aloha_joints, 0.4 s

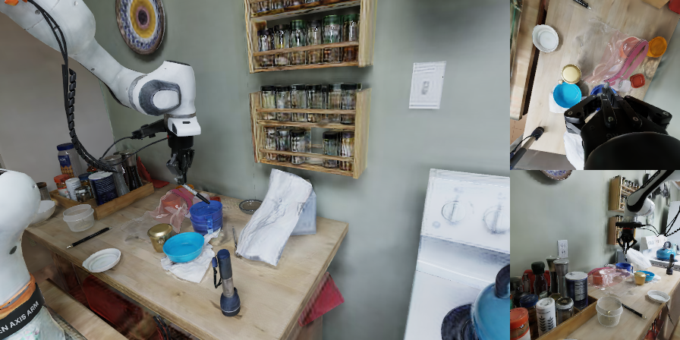R joints 32 -3 -32 -136 12 133 65, 489 38 182, -1 18 -98, 95 29 5, 10. Camera -68 -632 508, 77 54 -35, 55 -83 -8
[0.559, -0.058, -0.550, -2.373, 0.203, 2.316, 1.127, 0.12]

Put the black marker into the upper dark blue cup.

[0.545, 0.084, -0.556, -2.311, 0.326, 2.300, 1.025, 0.01]
